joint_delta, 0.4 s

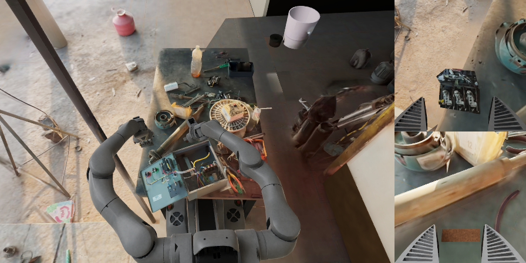R joints -5 -2 -94 -41 106 -46 -22, 714 61 33, 46 21 -86, 40 -92 -1, 75. L joints -20 44 129 -72 -151 29 41, 690 344 80, 39 13 -91, 32 -95 0, 105. Camera -112 46 1323, 56 -2 -83, -6 -100 -2

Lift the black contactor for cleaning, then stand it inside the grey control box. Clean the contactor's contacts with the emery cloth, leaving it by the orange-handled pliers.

R495519491532488504521501 L500500500500500500500501
